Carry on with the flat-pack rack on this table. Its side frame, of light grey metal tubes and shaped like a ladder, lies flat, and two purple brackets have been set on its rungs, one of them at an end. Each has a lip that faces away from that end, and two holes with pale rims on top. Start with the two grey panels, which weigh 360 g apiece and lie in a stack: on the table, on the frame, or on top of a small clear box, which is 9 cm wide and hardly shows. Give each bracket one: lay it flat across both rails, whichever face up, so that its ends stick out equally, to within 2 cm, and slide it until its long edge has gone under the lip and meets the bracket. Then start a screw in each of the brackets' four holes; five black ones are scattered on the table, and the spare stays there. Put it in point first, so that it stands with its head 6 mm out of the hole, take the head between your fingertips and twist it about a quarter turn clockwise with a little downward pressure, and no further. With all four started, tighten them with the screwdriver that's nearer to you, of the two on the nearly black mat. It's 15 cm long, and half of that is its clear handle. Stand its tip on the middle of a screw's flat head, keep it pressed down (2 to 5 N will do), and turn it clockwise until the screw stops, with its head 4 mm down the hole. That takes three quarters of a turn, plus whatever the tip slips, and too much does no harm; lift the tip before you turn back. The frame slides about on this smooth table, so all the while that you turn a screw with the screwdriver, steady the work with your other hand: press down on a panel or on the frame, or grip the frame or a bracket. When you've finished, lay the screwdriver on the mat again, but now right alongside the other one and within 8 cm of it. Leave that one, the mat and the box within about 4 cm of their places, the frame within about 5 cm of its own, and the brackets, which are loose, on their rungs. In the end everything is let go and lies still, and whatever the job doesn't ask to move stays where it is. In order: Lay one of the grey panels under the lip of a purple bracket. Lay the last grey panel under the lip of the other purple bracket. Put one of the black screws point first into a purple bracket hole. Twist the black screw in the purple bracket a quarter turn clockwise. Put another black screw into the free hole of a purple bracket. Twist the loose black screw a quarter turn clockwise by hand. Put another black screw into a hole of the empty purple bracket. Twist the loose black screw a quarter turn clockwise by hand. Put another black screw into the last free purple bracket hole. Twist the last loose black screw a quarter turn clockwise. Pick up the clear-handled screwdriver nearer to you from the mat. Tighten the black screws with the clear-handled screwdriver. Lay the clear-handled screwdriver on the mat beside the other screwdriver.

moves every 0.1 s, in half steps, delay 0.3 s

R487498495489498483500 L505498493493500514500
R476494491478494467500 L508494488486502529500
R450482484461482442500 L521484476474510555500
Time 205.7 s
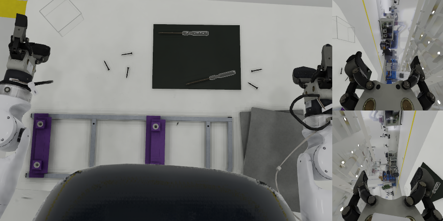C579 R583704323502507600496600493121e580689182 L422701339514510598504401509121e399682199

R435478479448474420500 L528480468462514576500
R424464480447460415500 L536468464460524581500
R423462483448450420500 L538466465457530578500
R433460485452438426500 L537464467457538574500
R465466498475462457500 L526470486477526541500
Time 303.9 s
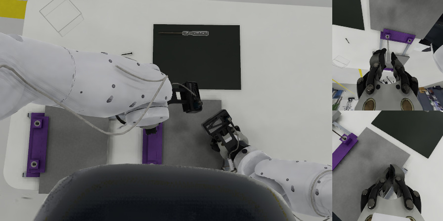C579 R529757288458566562582500557000e607655236 L487726286500600499512499401012e443598279

R502506494 L496502499500562500500e504500499
R502506494 L496502499500560500500e500502500
R502506494 L499502496498560499500
R502506494 L498502493497568501500
R502506494 L498500495497572501500
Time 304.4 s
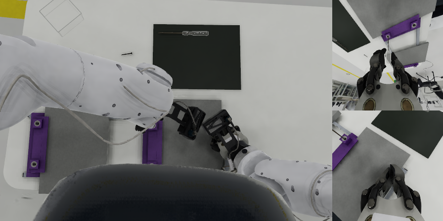C579 R529757288458566562582500557000e607655236 L487727287500600500455500411012e446596278

R502506494 L498500495497582501500
R502506494 L496500494498592499500e493502502
R502506494 L498500495498594499500e493502502
R502506494 L498502493497594501500
R502506494 L501502492499594502500
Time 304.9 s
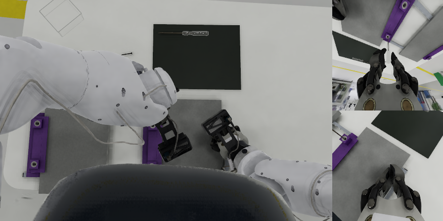C579 R529757288458566562582500557000e607655236 L487727288500600500407500463012e448595277

R502506494 L498502495499594502500
R502506494 L495502496499570502500e515494493
R502506494 L494502498499546504500e503500499
R502506494 L498502495497522501500
R502506494 L498500495
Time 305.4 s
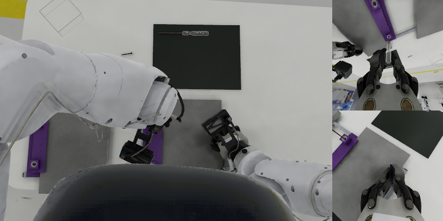C579 R529757288458566562582500557000e607655236 L489727288501600500411501546012e452594276

R502506494 L496500492
R502506494 L496500492
R502506494 L498500495
R502506494 L498500495
R502506494 L498500495
R502506494 L498500495
R502506494 L498500495
R502506494
R502506494
R502506494
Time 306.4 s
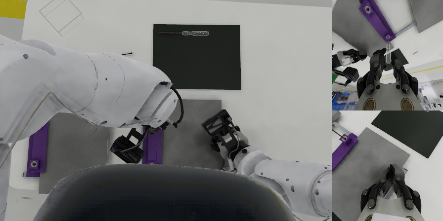C579 R529757288458566562582500557000e607655236 L488727287500600500419500559012e452594276

R502506494
R502506494 L500492500
R502506494 L500482500
R502506494 L503472499500484500500
R502506494 L507466498503470499500
R502506494 L511474493503444499500
R502506494 L511484487503422499500e451516519
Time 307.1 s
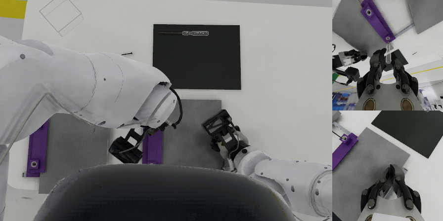C579 R529757288458566562582500557000e607655236 L487725286499600498418500557012e451593275

R502506494 L513492481501414498500e448528522
R502506494 L512494477499412497500
R502506494 L512492479499410497500
R502506494 L510490478499408497500
R502506494 L511490481500410500500
